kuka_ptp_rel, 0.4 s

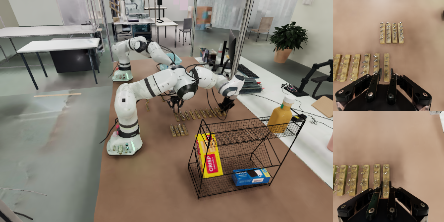R joints -3 65 26 -60 -8 124 -76, 756 -304 25, -2 26 -97, 100 -2 -3, 22. L joints -45 71 -33 -56 27 139 22, 366 -258 48, -1 -38 -93, -100 3 0, 34. Camera 41 -1402 865, 17 81 -57, 98 -21 0

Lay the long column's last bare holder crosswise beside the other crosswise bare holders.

R: PTP_REL {A1 -0.01, A2 -0.08, A3 0.02, A4 -0.11, A5 -0.01, A6 -0.02, A7 0.04}
R: GRIP(0.1)
L: PTP_REL {A1 -0.55, A2 2.50, A3 0.30, A4 1.76, A5 0.34, A6 0.77, A7 0.32}
L: GRIP(33.6)
